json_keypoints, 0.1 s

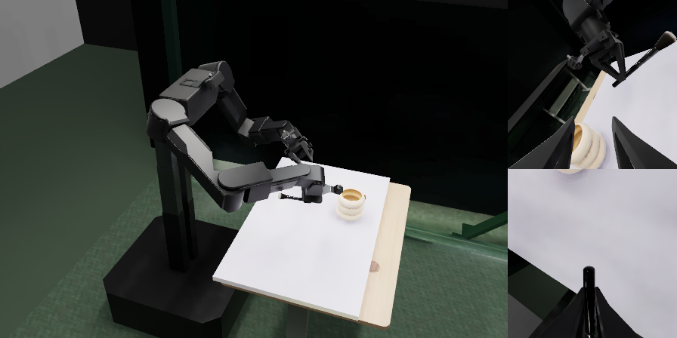R 612 -94 149, -20 39 -90, 30 -85 -43, 10. L 557 52 211, 62 -78 -13, -67 -43 -61, 38. Base. Camera 918 -1472 1242, -29 77 -56, 94 35 0
{"right": {"points": [635.6, -140.8, 257.4, 607.7, -81.2, 155.9, 616.8, -107.1, 142.8]}, "left": {"points": [483.4, 145.6, 226.8, 538.1, 39.9, 193.9, 576.9, 65.0, 229.0]}, "base": [0.0, 0.0, 0.000]}

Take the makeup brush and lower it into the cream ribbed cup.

{"right": {"points": [641.1, -138.5, 262.2, 616.3, -77.6, 161.3, 619.4, -95.0, 152.0]}, "left": {"points": [481.2, 137.0, 220.3, 534.8, 29.5, 192.2, 570.7, 52.7, 230.5]}, "base": [-0.1, 0.0, 0.000]}
